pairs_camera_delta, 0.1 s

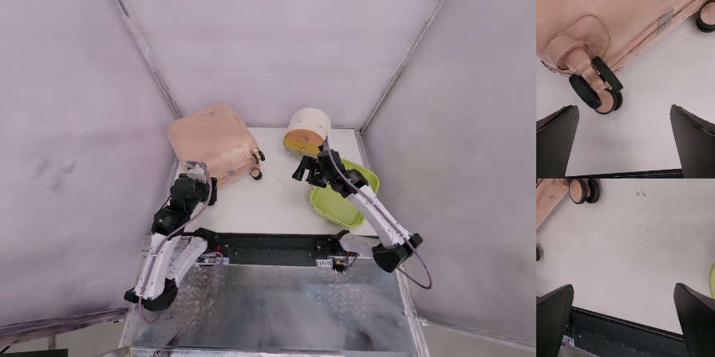R 151 -4 826, -36 -20 91, 89 24 40, 86. L -257 29 789, 6 -53 85, 99 12 1, 77. Camera 969, 0 -49 -87

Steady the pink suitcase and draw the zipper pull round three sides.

R: position x=-40 y=-33 z=+0 rotation rx=+7.2 ry=-0.1 rz=-6.6 grip=-5 | L: position x=-14 y=-10 z=-6 rotation rx=+4.5 ry=-5.3 rz=+8.3 grip=-4
